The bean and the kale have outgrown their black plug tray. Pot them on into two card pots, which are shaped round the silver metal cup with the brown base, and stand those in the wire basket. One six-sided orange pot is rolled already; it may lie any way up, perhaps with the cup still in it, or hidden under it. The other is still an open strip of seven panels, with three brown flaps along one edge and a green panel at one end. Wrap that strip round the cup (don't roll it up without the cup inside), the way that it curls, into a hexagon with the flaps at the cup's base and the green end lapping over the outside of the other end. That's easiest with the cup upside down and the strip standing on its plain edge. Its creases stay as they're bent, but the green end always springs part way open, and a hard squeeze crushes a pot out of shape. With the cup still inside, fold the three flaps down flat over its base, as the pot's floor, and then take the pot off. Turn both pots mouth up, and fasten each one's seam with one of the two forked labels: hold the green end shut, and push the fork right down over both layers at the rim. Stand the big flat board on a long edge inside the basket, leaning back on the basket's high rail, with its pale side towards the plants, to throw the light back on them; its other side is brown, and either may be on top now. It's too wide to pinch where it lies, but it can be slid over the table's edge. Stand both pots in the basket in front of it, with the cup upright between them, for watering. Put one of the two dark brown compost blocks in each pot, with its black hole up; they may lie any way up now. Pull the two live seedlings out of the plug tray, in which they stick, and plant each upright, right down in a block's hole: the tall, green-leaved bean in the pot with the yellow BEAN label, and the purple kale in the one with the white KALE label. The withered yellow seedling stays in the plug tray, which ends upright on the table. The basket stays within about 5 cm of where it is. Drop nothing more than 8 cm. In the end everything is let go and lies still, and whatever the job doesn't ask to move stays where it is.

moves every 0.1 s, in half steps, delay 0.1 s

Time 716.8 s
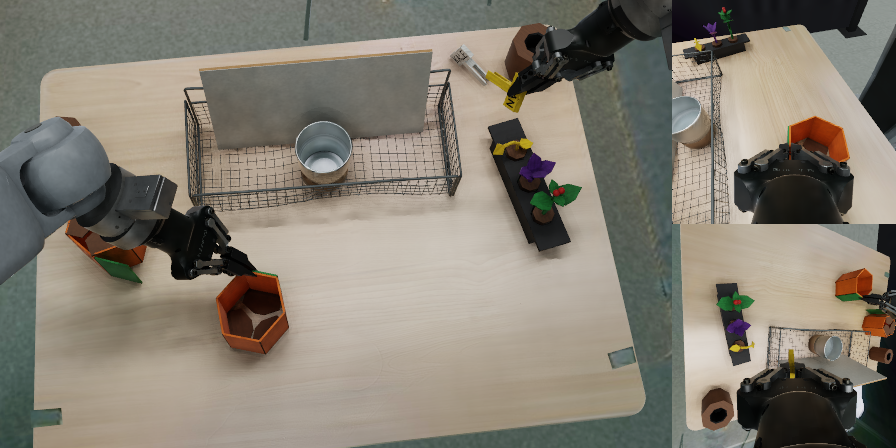C571 R548719367450586495415450486008e609593305 L472750320563577487481499402004e386646264

R465484467488516503494
R453482462484522505494
R459486466486516503494e472468502
R459486466488516503494e470468499
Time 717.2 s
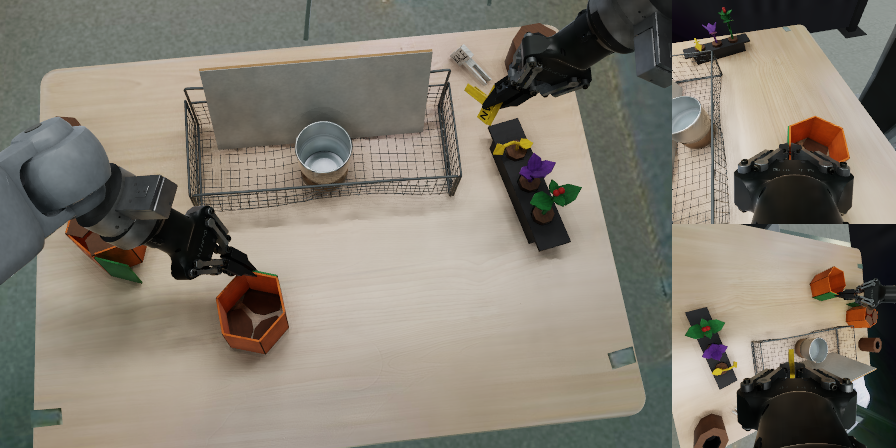C571 R538715360446584493416446507008e605586305 L472750320563577487481499402004e386646264

R451484462484524505494
R459486464486518503494
R461486465486516503494
R451482462484522505494
